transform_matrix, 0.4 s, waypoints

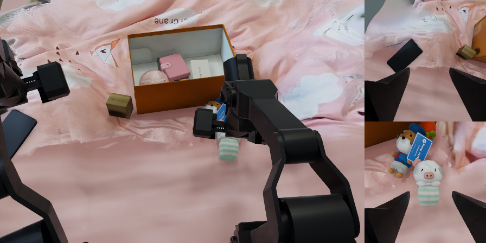R 284 -179 135, 30 -7 -95, -26 -97 -1, 72. L 319 251 290, 45 12 -88, 26 -96 0, 67. Camera -119 0 775, 58 -8 -81, -14 -99 0
right matrix: 0.917 -0.260 0.302 0.284 -0.250 -0.966 -0.069 -0.179 0.310 -0.012 -0.951 0.135; gripper: 0.072
left matrix: 0.851 0.262 0.455 0.319 0.231 -0.965 0.124 0.251 0.472 -0.001 -0.882 0.290; gripper: 0.067

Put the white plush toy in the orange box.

right matrix: 0.918 -0.255 0.302 0.288 -0.246 -0.967 -0.068 -0.177 0.310 -0.012 -0.951 0.081; gripper: 0.032
left matrix: 0.851 0.262 0.456 0.319 0.230 -0.965 0.125 0.251 0.473 -0.002 -0.881 0.290
